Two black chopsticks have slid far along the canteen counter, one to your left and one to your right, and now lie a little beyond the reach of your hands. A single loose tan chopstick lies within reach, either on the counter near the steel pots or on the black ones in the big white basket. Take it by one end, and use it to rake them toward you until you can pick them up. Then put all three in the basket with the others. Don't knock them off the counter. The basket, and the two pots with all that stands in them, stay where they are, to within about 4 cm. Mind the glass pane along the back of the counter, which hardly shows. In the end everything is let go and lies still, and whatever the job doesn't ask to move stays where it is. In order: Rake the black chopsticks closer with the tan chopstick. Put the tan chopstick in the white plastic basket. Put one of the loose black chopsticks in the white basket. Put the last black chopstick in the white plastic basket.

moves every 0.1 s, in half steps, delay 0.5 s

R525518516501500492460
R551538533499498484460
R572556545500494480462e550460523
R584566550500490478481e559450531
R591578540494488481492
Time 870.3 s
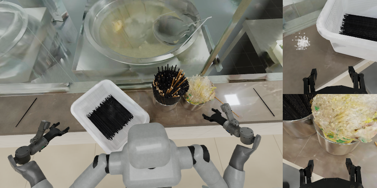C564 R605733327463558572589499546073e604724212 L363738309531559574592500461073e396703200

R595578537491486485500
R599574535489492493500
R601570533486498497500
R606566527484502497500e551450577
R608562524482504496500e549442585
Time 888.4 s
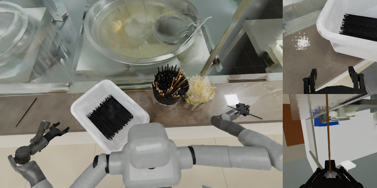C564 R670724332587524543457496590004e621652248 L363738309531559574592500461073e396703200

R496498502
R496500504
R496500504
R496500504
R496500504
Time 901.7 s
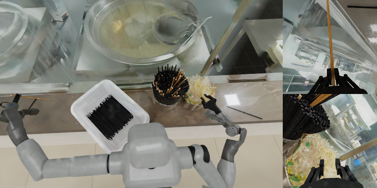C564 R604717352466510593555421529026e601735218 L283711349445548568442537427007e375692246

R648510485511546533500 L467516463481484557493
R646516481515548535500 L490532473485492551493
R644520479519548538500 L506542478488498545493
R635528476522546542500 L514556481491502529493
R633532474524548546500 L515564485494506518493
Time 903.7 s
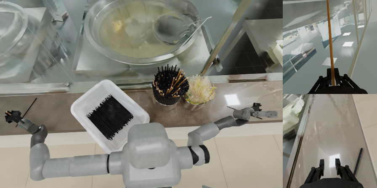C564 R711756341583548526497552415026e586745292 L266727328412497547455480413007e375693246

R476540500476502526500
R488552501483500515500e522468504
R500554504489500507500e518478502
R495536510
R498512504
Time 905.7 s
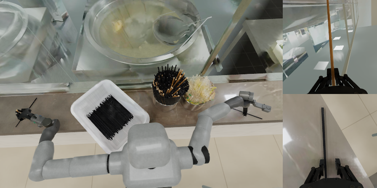C564 R700776337547587483458505409026e597719312 L283730332406501534467483407007e375694244

L582498531490512495493
L578496531488514497493
L576496531486514497493
L562498526488512497493
L554496523492510497493
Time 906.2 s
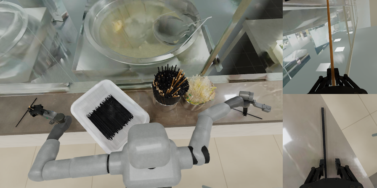C564 R700776337547587483458505409026e597719312 L303729338406504534466479409007e376694243

L531480513496506500493
L515462507
L504442502
L504430502
L502452502
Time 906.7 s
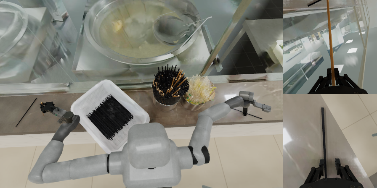C564 R700776337547587483458505409026e597719312 L320730345410511543456469416007e376695240

L502482504
hold
hold
hold
hold
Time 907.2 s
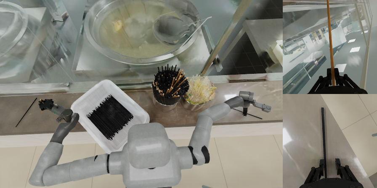C564 R700776337547587483458505409026e597719312 L322718345411511544455469416007e376696237

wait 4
L472504502513494493493
L443508505527490488493
L416506499535482489493
L401508489539476489493
L393506478537472493493
L392508468533468495493
L391508462516472501493
L389508460501478506493
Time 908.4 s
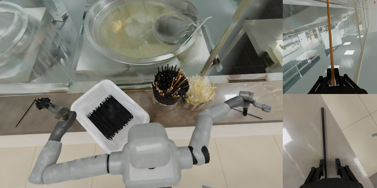C564 R700776337547587483458505409026e597719312 L309719346408510538461492408007e376694243

L395504457485486513493
L407494460470494517493
L431498466469500515493
L448498473471504513493
L469518485477508508493e502496504
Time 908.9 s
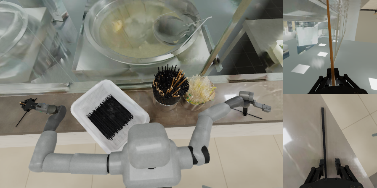C564 R700776337547587483458505409026e597719312 L285721339402507519482512402007e376690254

L483532490484510503493e500496500
L494536495488514499493
L495540491492514495493
L497528490496506496493
L499512494
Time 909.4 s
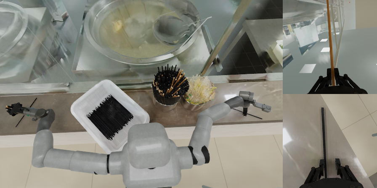C564 R700776337547587483458505409026e597719312 L268721333402500520480487403007e376690259

L500504498
hold
hold
hold
L514506503502496498493
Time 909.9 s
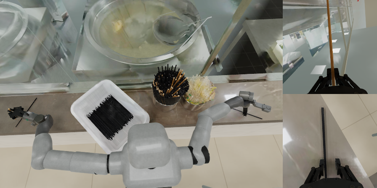C564 R700776337547587483458505409026e597719312 L267728332404503528472482406007e376690257

L526510504504494496493
L535510511507494495493
L537506511507492495493
L541502514507492495493
L547500518505494492493
L555498519503494492493
L559496519503494492493
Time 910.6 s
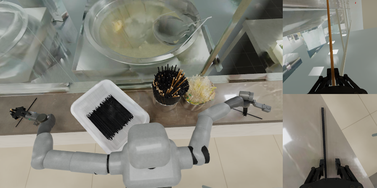C564 R700776337547587483458505409026e597719312 L272730332403504523476485404007e376690257

L566498524499498494493
L572498526
L578498527492506497493
L582500529488508497493
L580500529488512495493
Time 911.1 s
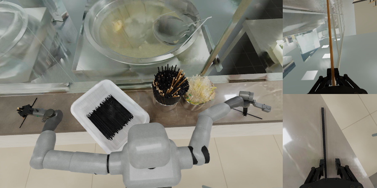C564 R700776337547587483458505409026e597719312 L285730335402509517482488402007e376689257

L579500535484516495493
L576500531483514492493e499494490
L573498535483516492493
L562498530486514495493
L550500525488512497493
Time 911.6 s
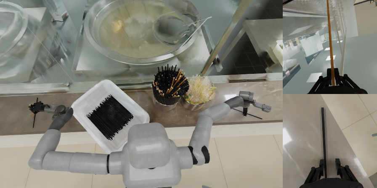C564 R700776337547587483458505409026e597719312 L305730342403513522476478405007e376688255

L529482513492506499493
L514462505
L504442502
L502432502
L502454502
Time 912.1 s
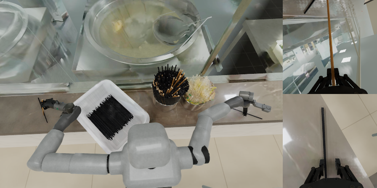C564 R700776337547587483458505409026e597719312 L319730349407521530465468412007e376688253

L500480502
hold
hold
L495492512504504482493
L490488525505508464493
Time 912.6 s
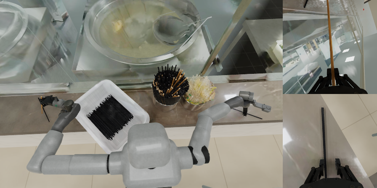C564 R700776337547587483458505409026e597719312 L321719349407521531464467413007e375689250

L495470532514512451493
L505466535519514445493
L517456530523514444493
L528452525523516446493
L540448522525518448493
L548448520527518450493
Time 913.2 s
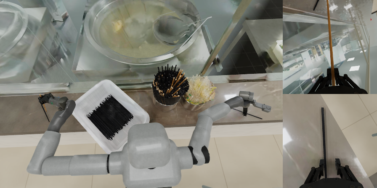C564 R700776337547587483458505409026e597719312 L321719354417541537452479415007e375689249

L556442521526518454493
L563440520526518456493
L568440520526516458493
L570444520524512458493
L573450519520508458493
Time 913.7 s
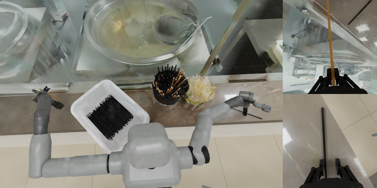C564 R700776337547587483458505409026e597719312 L332709361453566559438524425007e375691246

L571454518516504459493
L577472517507506464493
L585490514499510470493
L591520512490514479493
L591546510483518486493
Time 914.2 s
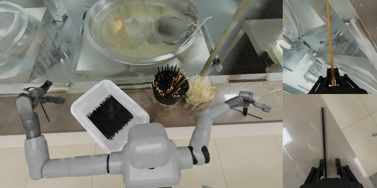C564 R700776337547587483458505409026e597719312 L352696367489563577447562442007e375691246

L594574504477522490493
L595590498473524490494
L593600490469526489494
L588602484469526487493
L583604471467524483493
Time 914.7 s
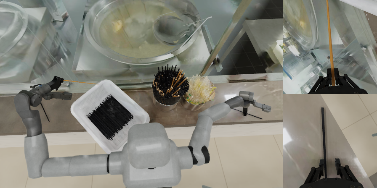C564 R700776337547587483458505409026e597719312 L374695370514564575459573445007e376687248

L580604463468522481493
L578604457466520481493
L577602453466516479493
L575600442463514483493
L578596435463514485493
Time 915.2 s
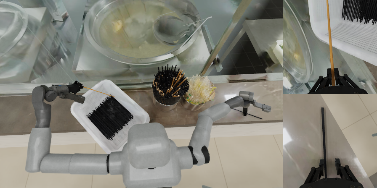C564 R700776337547587483458505409026e597719312 L398718367538577551455564438007e376682254

L577586429463518487494
L573580422465518491494
L549570440474512496494
L528562456482508498494
L512554479490504499493
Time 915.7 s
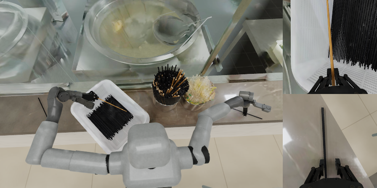C564 R700776337547587483458505409026e597719312 L419742355558579521455552427007e377680261

L505550494
L496542504502498500494
L491534505
L494518501
L496508500
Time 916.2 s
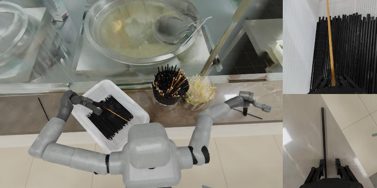C564 R700776337547587483458505409026e597719312 L430758342562578500450539423007e379680267

hold
hold
hold
R502500504
R501500510
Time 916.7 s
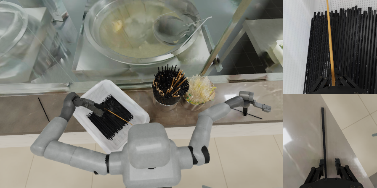C564 R700776337547587483458505409026e597719312 L429764343562578501451540423007e379681269

R503498514498500500500
R503498516
R501498508
hold
Re502490504
Re502490504
R495504508
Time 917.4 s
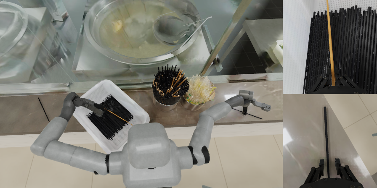C564 R700776340547587482458504409026e599717311 L429764343562578501451540423007e379681269

hold
hold
hold
R500502500498500500500
R500504500
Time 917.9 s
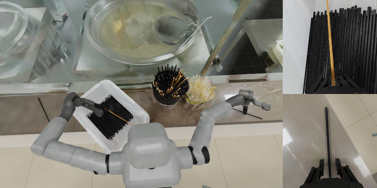C564 R700776340547587482458504409026e599715312 L429764343562578501451540423007e379681269

R502504498
R502504496
R502506498
R502508498
R502508496
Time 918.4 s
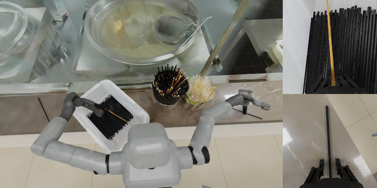C564 R700777340547586482458503409026e600715312 L429764343562578501451540423007e379681269

R500508496e502490504
R500508496e500488504
R493510509
R500500500500500500500
hold
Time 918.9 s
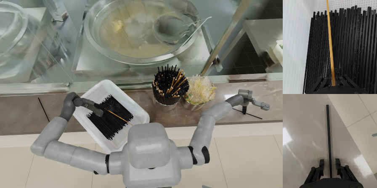C564 R700778340547586482458503409026e600715312 L429764343562578501451540423007e379681269

hold
hold
hold
R500506500500500500485
R500508500500500500485
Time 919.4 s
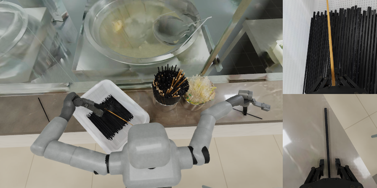C564 R701778339548586480458503409026e600714312 L429764343562578501451540423007e379681269

R500508500500500500490
R500504500
hold
hold
hold
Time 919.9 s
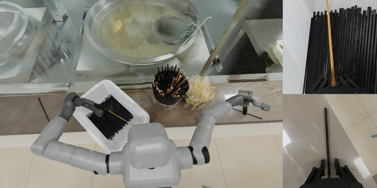C564 R701778339548586480458503409013e600714312 L429764343562578501451540423007e379681269

hold
hold
hold
R498504502500500500490
R498504502500500500490
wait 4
